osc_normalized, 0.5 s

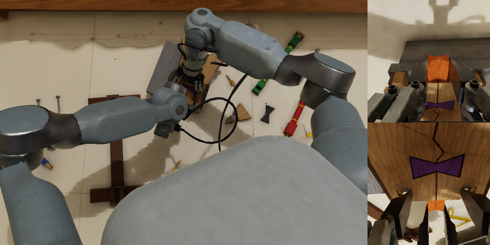R 395 -127 128, -29 29 -91, -70 -71 0, 58. L 361 -94 117, 17 -18 -97, 71 70 -1, 23. Camera 93 13 1203, 20 -9 -98, -41 -91 0

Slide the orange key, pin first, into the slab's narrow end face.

[0.000, 0.000, 0.000, 0.000, 0.000, 0.000, 0.00, 0.037, -0.022, 0.003, 0.000, 0.000, 0.000, 1.00]
